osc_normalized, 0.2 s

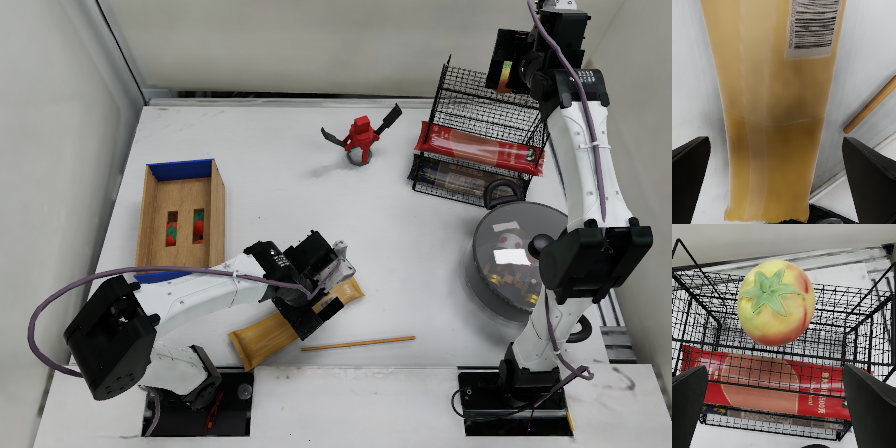R 525 -310 326, 86 -14 -49, -16 -99 0, 87. L 144 121 53, 13 -19 -97, -80 -60 1, 87. Camera -155 46 951, 49 -1 -87, 0 -100 1

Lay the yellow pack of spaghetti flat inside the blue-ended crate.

[0.000, 0.000, 0.000, 0.000, 0.000, 0.000, -1.00, 0.007, -0.005, -0.057, 0.001, 0.002, -0.013, -0.99]
